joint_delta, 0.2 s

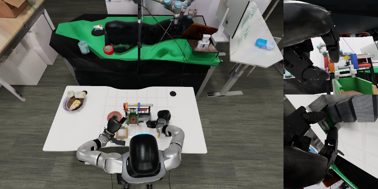R joints -54 -35 93 21 2 64 -19, 358 -196 46, 3 -37 -93, 100 6 1, 23, tips -8 72 127, 1 104 125, -44 50 62. L joints -37 69 -79 -11 27 14 70, 300 107 191, 64 -46 -61, -21 66 -72, 25, tips -15 -70 126, -14 -105 125, -52 -47 58. Camera -146 11 1138, 57 -3 -82, -7 -100 -1

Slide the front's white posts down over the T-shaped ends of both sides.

R494491502484500506504477 L500500500500500500500506t500500500i500500500
